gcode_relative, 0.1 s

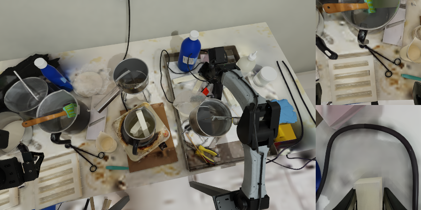R 595 -337 22, 48 -7 -88, -63 -72 -29, 28. L 278 355 310, 46 -1 -89, -1 -100 1, 98. Camera 180 4 794, 35 -8 -93, -20 -98 1

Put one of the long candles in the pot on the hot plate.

T1 G91 G1 X-1.7 Y-0.2 Z5.0 A0.0 B0.0 C0.0 S0.0
T2 G91 G1 X0.0 Y0.0 Z0.0 A0.0 B0.0 C0.0 S98.2
